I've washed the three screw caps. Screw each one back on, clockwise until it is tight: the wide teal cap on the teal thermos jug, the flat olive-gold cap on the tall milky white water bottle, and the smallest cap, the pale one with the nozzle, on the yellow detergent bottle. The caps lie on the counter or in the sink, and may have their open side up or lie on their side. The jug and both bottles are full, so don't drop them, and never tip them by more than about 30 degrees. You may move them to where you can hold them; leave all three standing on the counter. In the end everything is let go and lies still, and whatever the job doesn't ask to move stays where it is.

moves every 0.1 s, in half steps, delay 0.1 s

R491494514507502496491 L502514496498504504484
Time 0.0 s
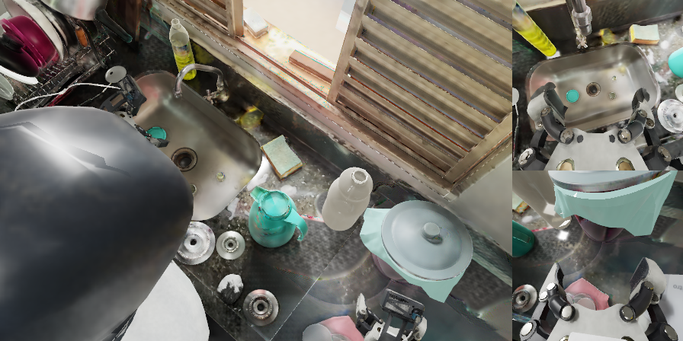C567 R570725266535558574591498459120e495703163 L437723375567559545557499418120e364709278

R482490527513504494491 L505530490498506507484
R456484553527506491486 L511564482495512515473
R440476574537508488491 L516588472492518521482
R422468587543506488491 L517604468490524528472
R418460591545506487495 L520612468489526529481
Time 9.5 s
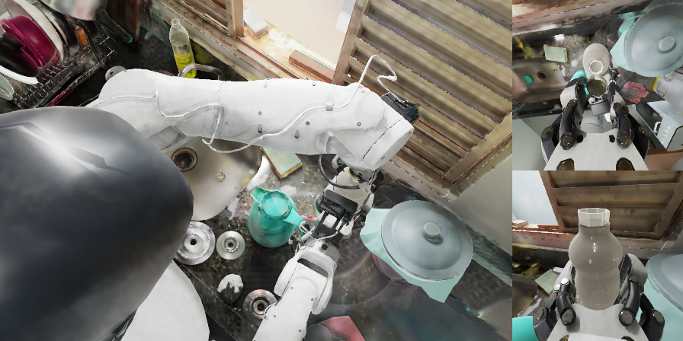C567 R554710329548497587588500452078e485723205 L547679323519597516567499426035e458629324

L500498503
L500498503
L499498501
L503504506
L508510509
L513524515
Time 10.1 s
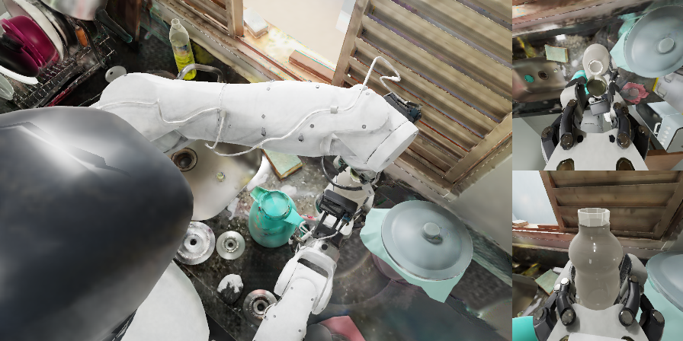C567 R554710329548497587588500452078e485723205 L548679324518597517568500426035e459629322

L513536518e506510492
L511538515e504508496
L508532517
L504524507
L500518500
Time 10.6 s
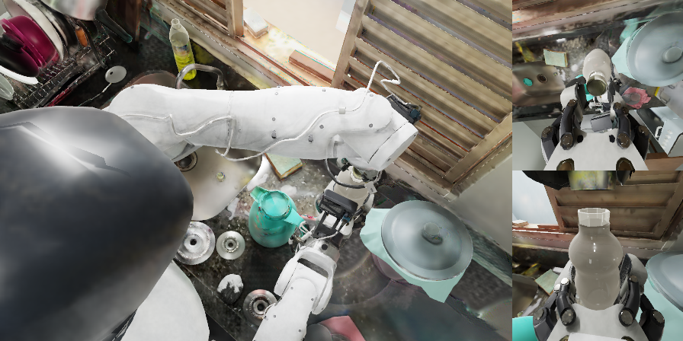C567 R554710329548497587588500452078e485723205 L551687327518597517568500426035e460631320

L500508500
Le496492504
Le496490504
L500498506
hold
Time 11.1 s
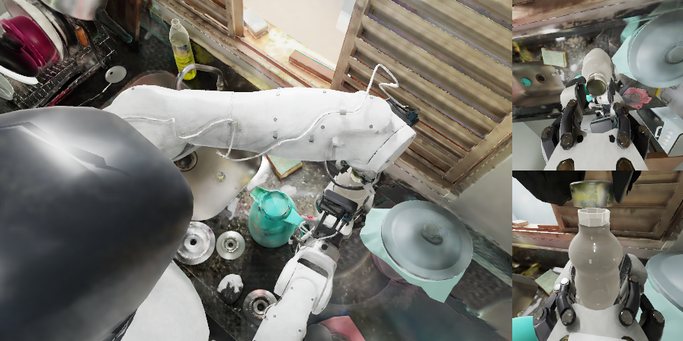C567 R554710329548497587588500452078e485723205 L551688327518597517568500426035e461631320

hold
hold
hold
hold
hold
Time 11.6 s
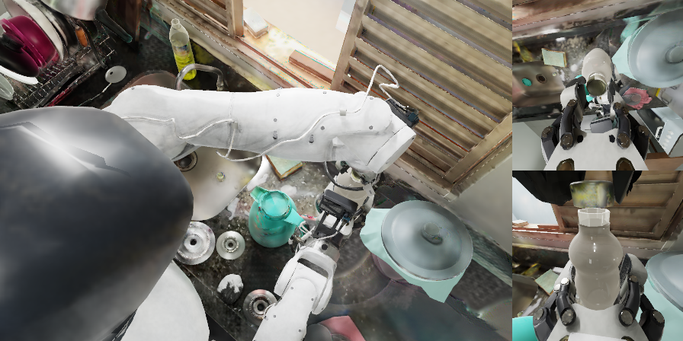C567 R554710329548497587588500452078e485723205 L551688327518597517568500426035e460631320

hold
L501502501
L501506504
L501512504500504500490
L500518500500510500490
L499518499500516500490
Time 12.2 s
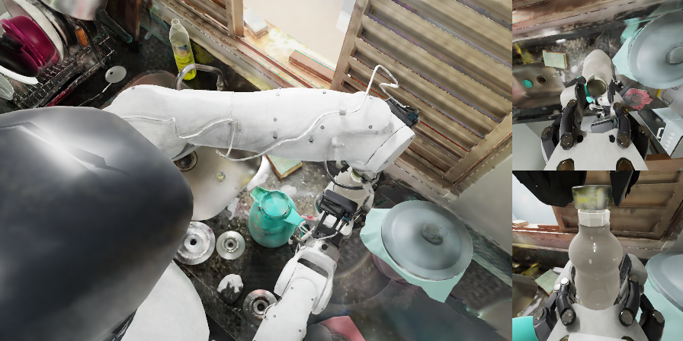C567 R554710329548497587587500452078e485723205 L551689327519597517565500424035e460631321

L499518501500522500490
L500510503500530500490e489490515
L500506503500534500490e489488515
L498506504503536500490
L498506504500538500490
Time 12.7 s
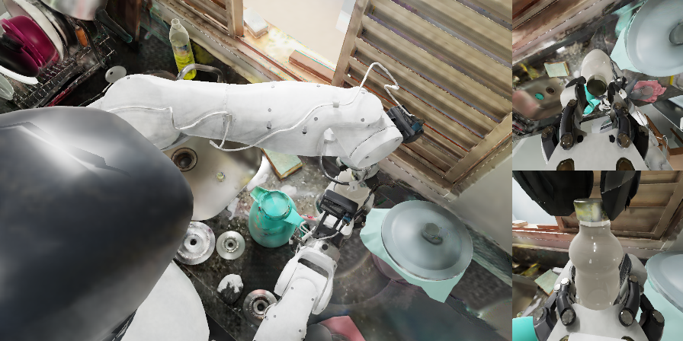C567 R554710329549497587587500451078e485723205 L551691327523597511546500411035e458631325

L498504504500538500490
L500504503500536500490
L500506503500534500490
L500510503500534500490
L500510503499536501490
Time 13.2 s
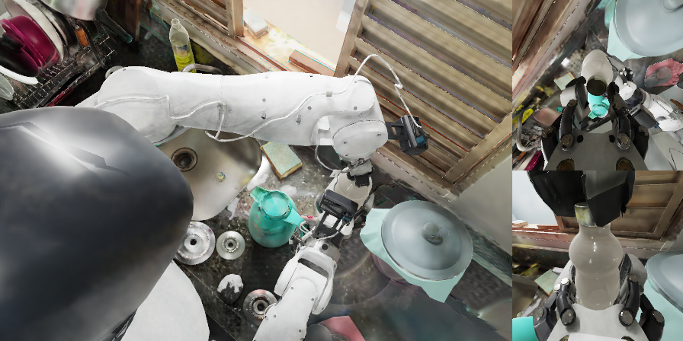C567 R554710329549497587587500451078e485723205 L551692327525597503510500400035e456631328

L500508503499536501490
L500508503500534500490
L500508503500536500490
L500508503500536500490
L500506503500534500490
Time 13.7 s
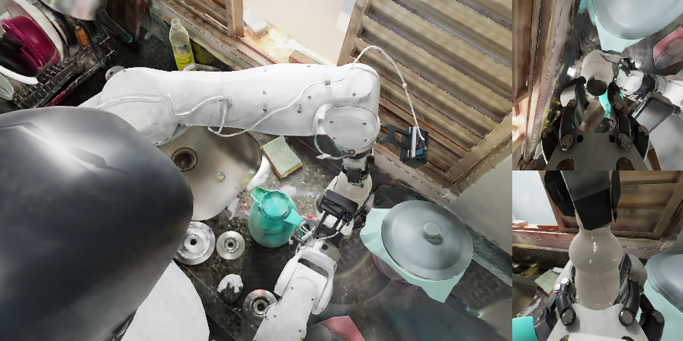C567 R554710329549497587587500451078e485723205 L551692327525597494479500402035e456633328

L500506503500534500490
L500506503501536501490
L500510503501536501490
L500510503499534501490
L500510503499518501490
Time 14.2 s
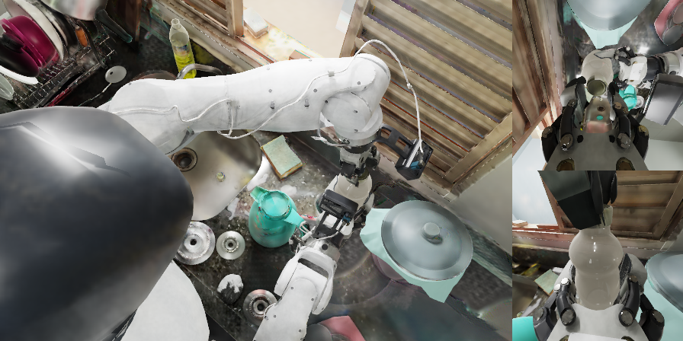C567 R554710329549497587587500451078e485723205 L551692327521597486444500417035e459635324

L500510503
L499506501
L499506501
L500500500
hold
hold
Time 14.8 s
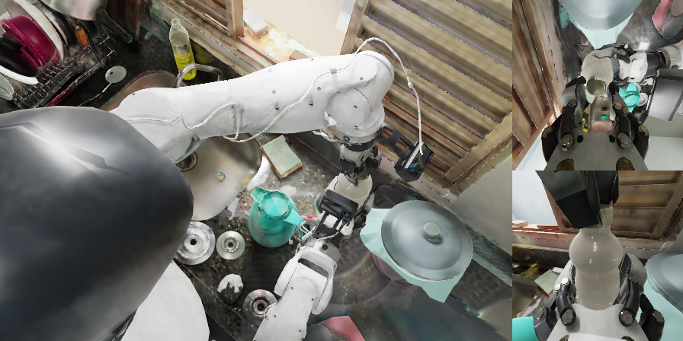C567 R554709329549497587587500451077e485723205 L551692327521597486443500418035e461636322

hold
hold
hold
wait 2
L500502500500500500514
L500502500500500500511
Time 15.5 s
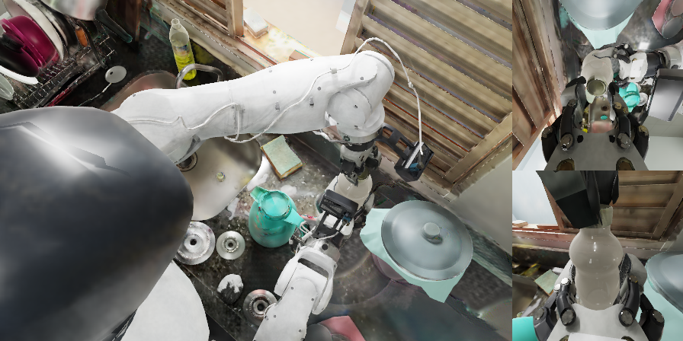C567 R554709329549497587587500451077e485723205 L551692327521597486443500418036e461636321

L500502500500500500509
hold
hold
hold
L500500500500482500511
L500500500500464500511
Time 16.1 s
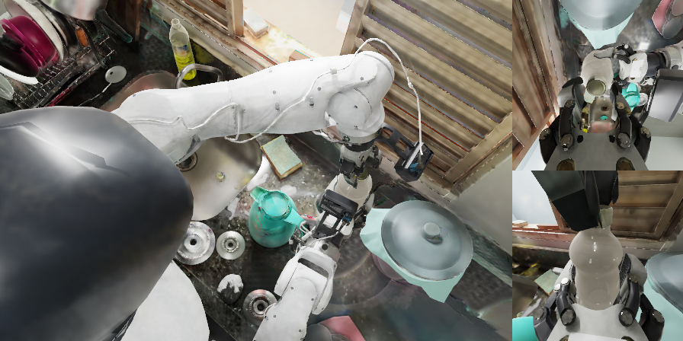C567 R554709329549497587587500451077e485723205 L551692327521597486446500416047e460636322

L497496500501450499507
L497494497501438499500
L496494498501434501500
L499496496501434501500
L499496496501432499500
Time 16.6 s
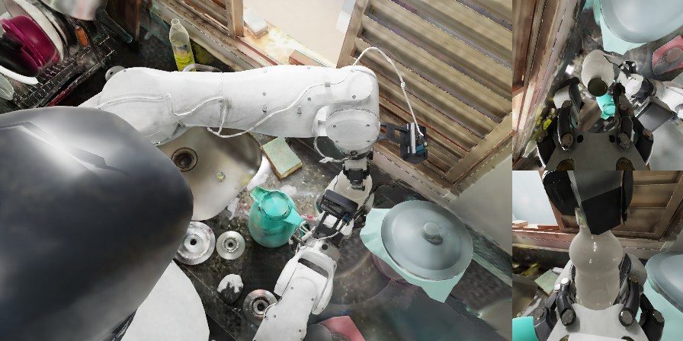C567 R554709329549497587587500451077e485723205 L551692328525597499497500400055e456632328

L499496493501432499500
L497496494500434500500
L500496494500432500500
L503494497500444500493
L503494497500458500493
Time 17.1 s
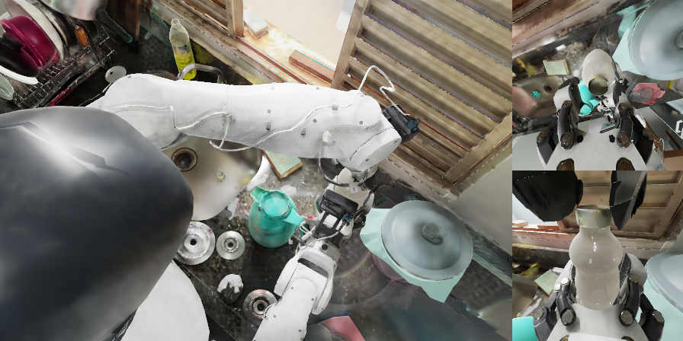C567 R554709329549497587587500451077e485723205 L550692327520597515560500420053e458631324

L501496499500478500460
L503496497500496500460
L501496499500500500463
L500496500501500499466
L500496500501500499466
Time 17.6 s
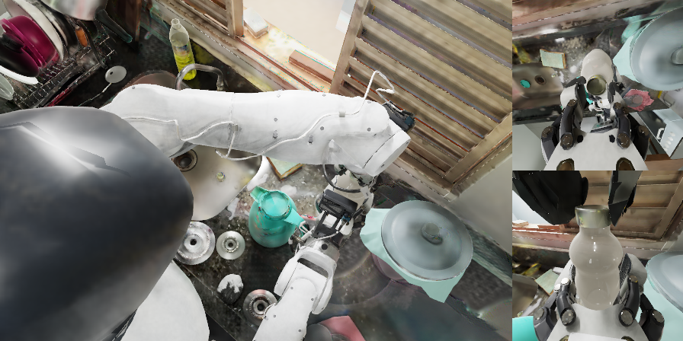C567 R554709329548497588588500452077e485723205 L551692327519597517567500426035e460631321

L500496500500500500466
hold
hold
hold
hold
